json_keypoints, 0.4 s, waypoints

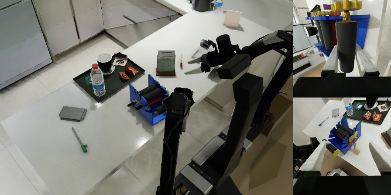R 324 -148 271, 68 61 -41, 55 -79 -27, 98. L 304 14 133, 68 -26 -68, -69 8 -72, 36. Camera -235 649 1148, 48 -45 -75, -69 -73 0
{"right": {"points": [243.4, -221.8, 319.7, 291.9, -101.6, 286.9, 357.1, -194.5, 254.9]}, "left": {"points": [221.5, 45.3, 215.0, 284.2, 16.4, 113.0, 322.8, 12.1, 153.2]}}

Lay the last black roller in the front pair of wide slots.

{"right": {"points": [242.9, -221.1, 319.4, 291.1, -100.5, 286.9, 356.8, -194.2, 254.3]}, "left": {"points": [224.6, 47.2, 207.8, 293.5, 15.9, 112.3, 321.8, 12.0, 143.4]}}
